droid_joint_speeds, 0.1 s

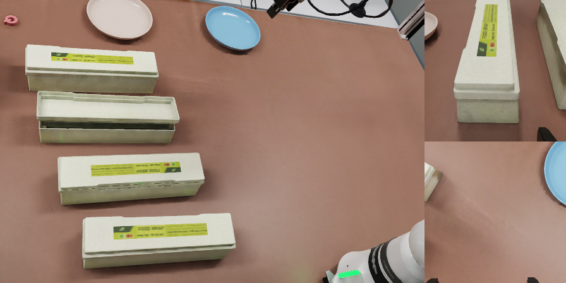R joints 5 4 13 -110 10 124 -21, 587 -304 339, 12 19 -97, 56 -82 -9, 71. L joints 60 66 -63 -117 -6 146 104, 598 348 102, 5 -87 -49, -100 -6 0, 89. Camera -113 183 892, 48 -36 -80, -17 -93 32

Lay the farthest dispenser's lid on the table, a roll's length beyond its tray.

[0.08, 0.22, 0.11, 0.07, 0.01, 0.19, -0.21, 0.19, -0.05, 0.03, 0.02, 0.01, 0.00, 0.05, 0.00, 0.00]
